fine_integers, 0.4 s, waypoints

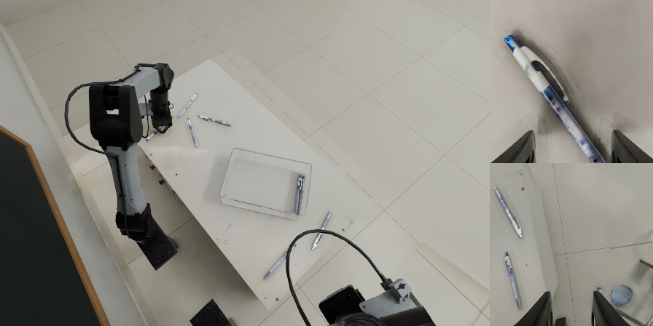R 259 -285 277, 45 -11 -89, -20 -98 2, 28. L 257 499 22, -24 10 -97, 39 92 0, 52. Camera 134 -118 809, 29 33 -90, 75 -67 0
25875,-28546,27733,29782,-3005,7202,2826,25710,49933,2169,-5715,-28239,-738,5156

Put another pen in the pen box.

25874,-28544,27710,29806,-2953,7211,2844,25561,50066,1369,-5746,-28184,-616,5208
